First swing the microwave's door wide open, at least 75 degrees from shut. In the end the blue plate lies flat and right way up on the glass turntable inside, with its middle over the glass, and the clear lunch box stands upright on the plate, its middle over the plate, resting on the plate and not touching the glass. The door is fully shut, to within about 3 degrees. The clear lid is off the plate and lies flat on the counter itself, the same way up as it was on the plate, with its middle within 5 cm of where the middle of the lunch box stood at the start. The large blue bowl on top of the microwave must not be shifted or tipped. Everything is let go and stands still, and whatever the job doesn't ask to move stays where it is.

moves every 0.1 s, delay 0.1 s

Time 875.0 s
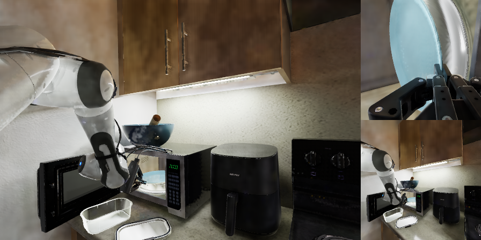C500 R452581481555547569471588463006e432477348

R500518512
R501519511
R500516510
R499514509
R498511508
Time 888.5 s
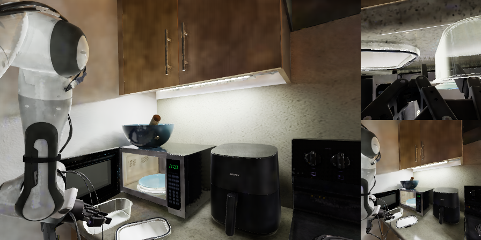C500 R426594422562553558435493576040e424458334

R500499499500499500460
R499500499500499500462
R499500498500499500472
R499500499500500500481
R499500499500500500490
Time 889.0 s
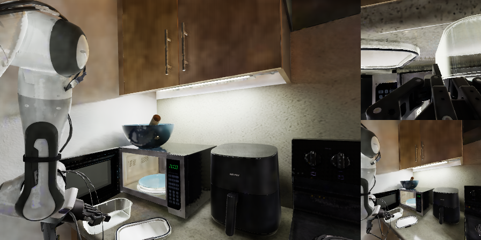C500 R427594422562553558435493575010e424457333

R499500500500500500490
R499500500500500500490
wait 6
R500488500501500502490
R500476500503500503490
R501465500504500504490
R501457499504500505490
R503467498503501504490
R504479496501501503490
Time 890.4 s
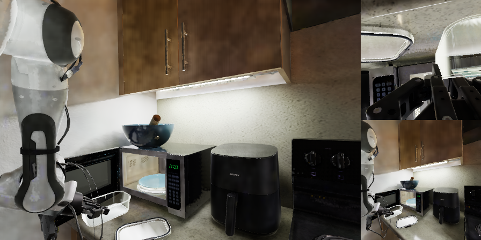C500 R425584423559552562434488574010e424453329

R504491495
R504499496
R503502497
R503502499
R502501500
